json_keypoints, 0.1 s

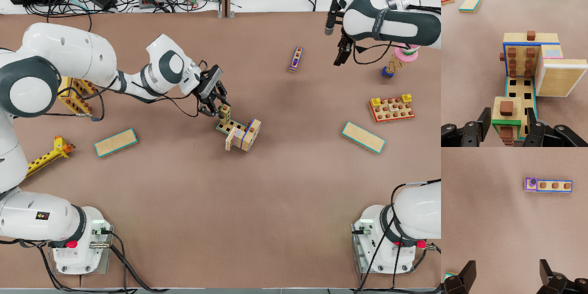R 577 -395 202, 0 0 -100, 95 -30 0, 82. L 415 21 89, -34 -62 -71, -88 48 0, 50. Camera -89 23 1038, 35 1 -94, 0 -100 -1
{"right": {"points": [576.6, -394.9, 322.2, 527.9, -379.4, 202.2, 625.3, -410.3, 202.2]}, "left": {"points": [455.4, 95.5, 173.9, 384.2, 37.8, 88.8, 445.8, 4.2, 89.0]}}

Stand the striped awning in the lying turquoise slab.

{"right": {"points": [576.7, -394.9, 322.1, 528.2, -379.4, 202.1, 625.2, -410.2, 202.1]}, "left": {"points": [455.6, 95.4, 178.3, 384.6, 37.3, 93.4, 445.8, 4.0, 93.6]}}
